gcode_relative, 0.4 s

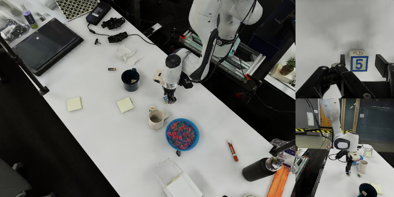R 481 -29 37, 0 1 -100, 47 88 1, 55. Camera 1008 279 1188, -35 -30 -89, -66 75 0

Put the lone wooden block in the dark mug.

G91 G1 X-0.6 Y0.2 Z-6.3 A0.0 B0.0 C0.0 S54.5
